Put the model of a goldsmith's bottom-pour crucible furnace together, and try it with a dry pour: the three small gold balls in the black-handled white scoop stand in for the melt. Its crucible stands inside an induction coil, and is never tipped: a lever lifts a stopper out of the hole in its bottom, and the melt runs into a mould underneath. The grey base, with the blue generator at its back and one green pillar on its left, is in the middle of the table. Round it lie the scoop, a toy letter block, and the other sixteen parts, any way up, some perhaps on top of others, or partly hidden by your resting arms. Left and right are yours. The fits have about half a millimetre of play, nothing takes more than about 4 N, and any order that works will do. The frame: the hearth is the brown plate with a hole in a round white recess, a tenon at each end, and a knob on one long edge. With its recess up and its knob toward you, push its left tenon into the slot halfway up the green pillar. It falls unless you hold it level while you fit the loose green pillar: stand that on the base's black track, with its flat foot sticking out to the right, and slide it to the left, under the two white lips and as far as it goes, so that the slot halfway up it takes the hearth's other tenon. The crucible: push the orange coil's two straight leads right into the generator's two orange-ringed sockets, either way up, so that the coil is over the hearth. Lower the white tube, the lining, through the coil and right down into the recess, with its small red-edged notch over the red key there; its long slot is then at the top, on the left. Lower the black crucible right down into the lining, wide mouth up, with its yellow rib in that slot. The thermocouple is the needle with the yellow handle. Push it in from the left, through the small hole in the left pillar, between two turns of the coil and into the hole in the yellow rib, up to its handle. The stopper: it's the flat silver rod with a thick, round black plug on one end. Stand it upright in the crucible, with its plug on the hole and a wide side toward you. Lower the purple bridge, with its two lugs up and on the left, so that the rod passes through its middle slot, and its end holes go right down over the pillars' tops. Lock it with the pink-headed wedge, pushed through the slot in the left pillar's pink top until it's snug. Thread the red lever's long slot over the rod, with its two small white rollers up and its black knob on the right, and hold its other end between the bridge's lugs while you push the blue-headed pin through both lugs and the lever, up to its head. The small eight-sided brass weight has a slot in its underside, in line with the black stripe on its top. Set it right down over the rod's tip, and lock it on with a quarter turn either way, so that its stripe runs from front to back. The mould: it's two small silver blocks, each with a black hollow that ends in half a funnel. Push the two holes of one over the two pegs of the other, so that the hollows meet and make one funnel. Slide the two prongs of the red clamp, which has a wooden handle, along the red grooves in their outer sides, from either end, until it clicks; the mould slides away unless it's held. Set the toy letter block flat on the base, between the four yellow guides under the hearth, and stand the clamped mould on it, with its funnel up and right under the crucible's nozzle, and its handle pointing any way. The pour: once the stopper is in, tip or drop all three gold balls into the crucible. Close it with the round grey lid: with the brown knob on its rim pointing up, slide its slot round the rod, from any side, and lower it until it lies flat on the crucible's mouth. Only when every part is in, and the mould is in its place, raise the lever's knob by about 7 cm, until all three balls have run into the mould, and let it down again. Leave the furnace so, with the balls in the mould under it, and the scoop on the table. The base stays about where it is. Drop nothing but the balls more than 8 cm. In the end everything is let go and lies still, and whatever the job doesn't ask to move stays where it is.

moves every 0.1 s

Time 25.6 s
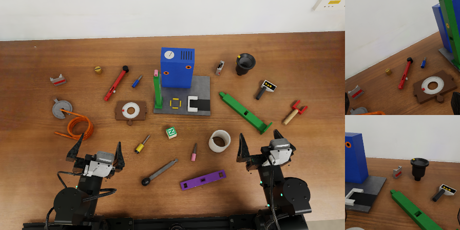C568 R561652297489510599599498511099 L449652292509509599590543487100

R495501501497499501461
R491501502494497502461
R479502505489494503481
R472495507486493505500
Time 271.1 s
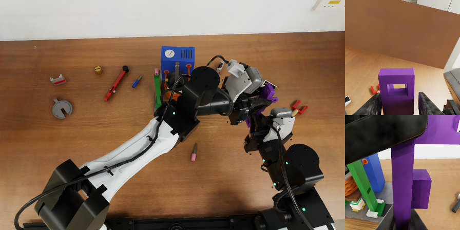C568 R553636307482524595598510516010 L557619309598510516518478404037

R500495500
R500495500
R500496500 L496499500
R500496500 L492498499
R499493503503500497491 L478497496
R497490505504499494491 L467494493
R495486510505499489491 L459492495503501501500
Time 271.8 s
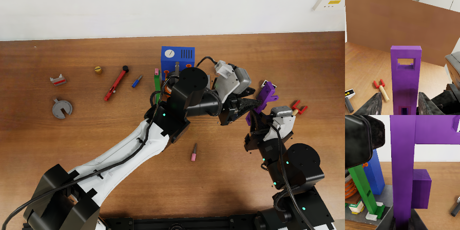C568 R553634308482522596598507517010 L549620310598511518520478405037

R494485513505499484491 L457494498505501504500
R494486512504500484491 L465498499505502504500
R495487512505500483491 L468502503508503506500
R495486512505501483491 L467505506509504508500
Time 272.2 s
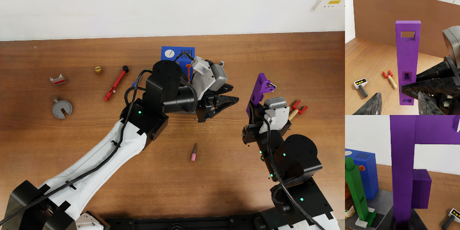C568 R551630312484520597598493518010 L536621312597517519522481404037

R494486513505500482491 L463506510511505509500
R496490509504501486491 L475497506512505505500
R495490509504501485491 L476487504514506503500
R494489510505501484491 L471483504514507503500
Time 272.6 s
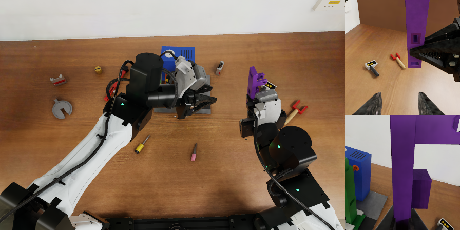C568 R549628316486519597596478518010 L524627315595527517522485404037

R492485513506500483491 L464481506515507504500
R495490509504501487491 L474479505515506501500
R493491509503501486491 L477481507516507501500
R491490510504501484491 L474487510514508502500
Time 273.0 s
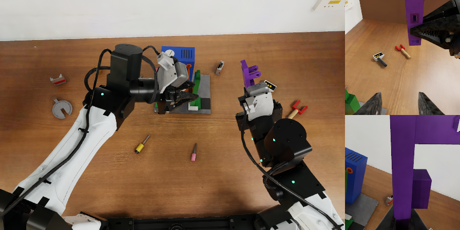C568 R547625319488517598592464518010 L513626317593532516519492402037

R490487513505501483491 L468491516514508502500
R490489513505501482491 L468497523514508501500
R490490513504501482491 L470506524511509500500
R489491513504501481491 L471508525511509499500
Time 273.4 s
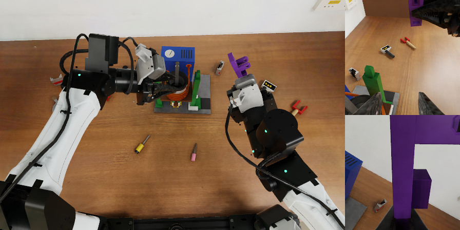C568 R543622324490515598584449517010 L500627323593535514516497401037

R491492509504502485491 L481503519511508498500
R490493509504502485491 L480502518511506498500
R489493510503502485491 L476504518508505497500
R487492512503502483491 L470509522506503497500
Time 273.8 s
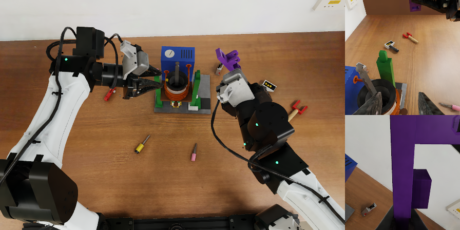C568 R540620328492512599576436514010 L491630328593534512513501401037

R491494508503502487491 L478508519506503497500
R490494508503502486491 L478511516505502497500
R488495509503502485491 L475511515502501497500
R484494512503502483491 L470515517501500497500
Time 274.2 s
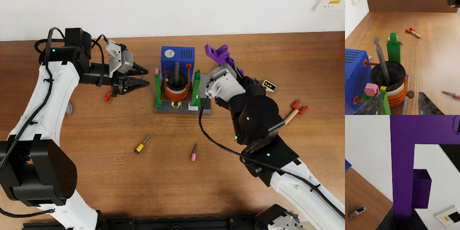C568 R536618331494510599566426512010 L481634331593534512514498401037

R488496508502502487491 L477513516502500497500
R485497510503503483491 L482511514503500497500
R480495512504503480491 L483508511502500496500
R473497515503503475491 L489505509502500496500
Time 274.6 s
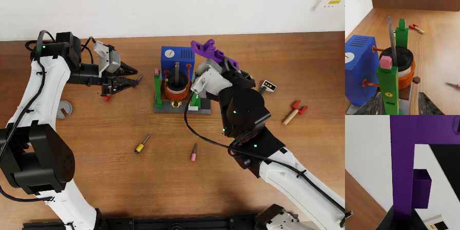C568 R530617336496507600553416508010 L473638334593533514515498401037

R472500515502504473491 L494504509503500497500
R472501514503505472491 L500501507502501497500
R472503513503506471491 L502500505500501497500
R471506510502506471491 L502500506
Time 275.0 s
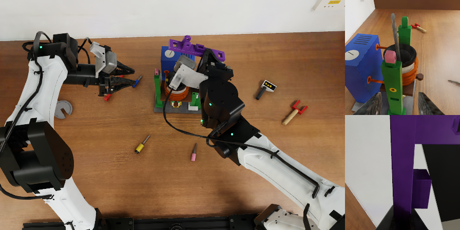C568 R520617341499503600529404503010 L472639335594532515515500401037

R471508508501506472491 L502501506
R481506504500505479491 L502501504
R484506503500505482491 L502501502
R486505502501505485491
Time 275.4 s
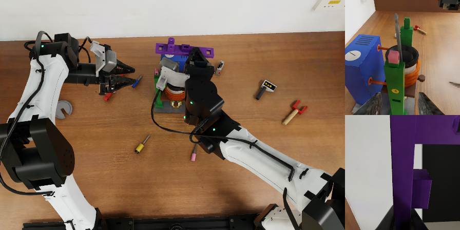C568 R514618344503501600509400501010 L472639336594530514515499401037

R486505501501503489491
R491512499499502492491
R495513498499502495491
R496514498499501497491
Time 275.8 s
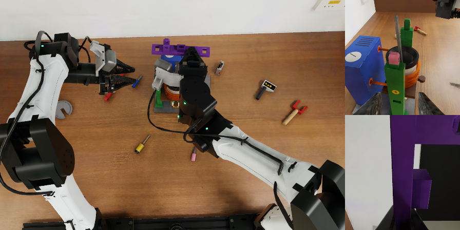C568 R512619344505500600502400500010 L472639336594530514515499401037

R495517498499501497491
R495518497498500497491
R496521496497500496491
R496523496497500497491
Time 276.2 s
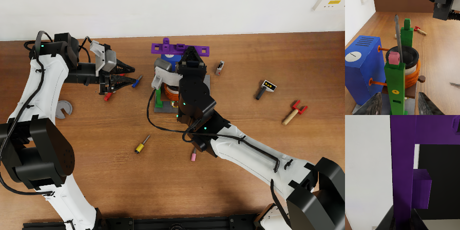C568 R512619345505498600503400498010 L472639336594530514515499401037

R496526496497500497491
R496528495496500496491
R497528495495500495491
R497524494495500496491
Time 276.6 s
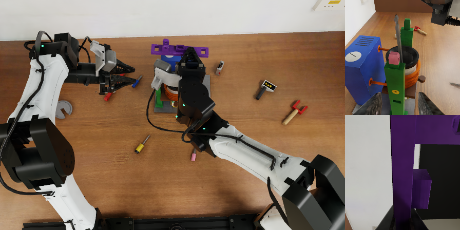C568 R511621345505497600502400497010 L472639336594530514515499401037

R497522494496500496491
R497521494496500497491
R497522495496500497491
R498517496496500497491
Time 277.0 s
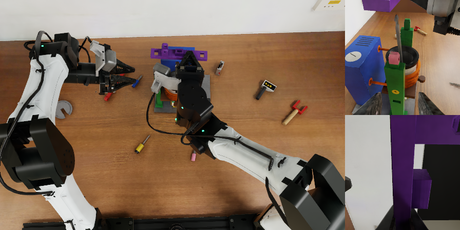C568 R511624344505500600500400500010 L472639336594530514515499401037

R499511498
R500504499
hold
hold
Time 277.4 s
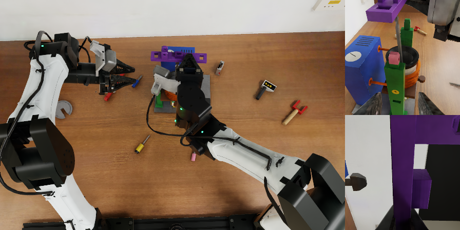C568 R511626344506501600499400501010 L472639336594530514515499401037

hold
hold
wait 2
R500502500
R499503500
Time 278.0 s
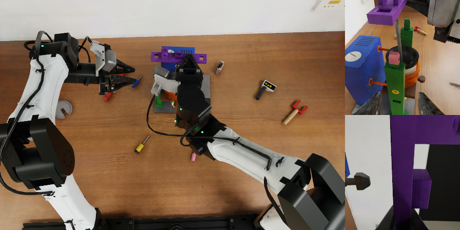C568 R511626344506501600499400501010 L472639336594530514515499401037

R499507501
R498509502501500501491
R499508502
R499507501
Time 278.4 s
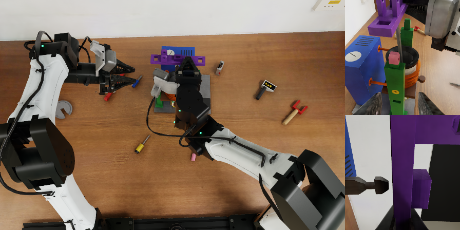C568 R510630344505502600499400502010 L472639336594530514515499401037

R500506500
R500505500
R500506500
R500506500
